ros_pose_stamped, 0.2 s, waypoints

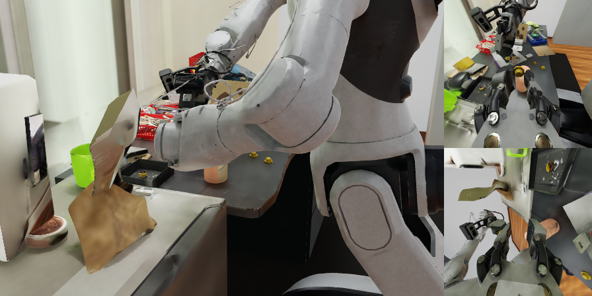R 405 13 172, 7 84 -54, 0 -54 -84, 34. L 313 109 190, 27 -96 -11, -96 -28 1, 21. Camera -169 1136 543, 36 -86 -35, -92 -39 -1
right_pose: {position: {x: 0.4049, y: 0.0131, z: 0.1720}, orientation: {x: -0.876, y: 0.014, z: -0.031, w: 0.481}}
right_gripper: {position: 0.0336}
left_pose: {position: {x: 0.3134, y: 0.1088, z: 0.1900}, orientation: {x: 0.598, y: -0.447, z: 0.529, w: 0.403}}
left_gripper: {position: 0.0208}

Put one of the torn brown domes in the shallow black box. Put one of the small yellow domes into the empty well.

right_pose: {position: {x: 0.3911, y: -0.0029, z: 0.1857}, orientation: {x: -0.853, y: 0.000, z: -0.016, w: 0.522}}
right_gripper: {position: 0.0335}
left_pose: {position: {x: 0.3167, y: 0.0876, z: 0.1998}, orientation: {x: 0.573, y: -0.435, z: 0.548, w: 0.427}}
left_gripper: {position: 0.0091}
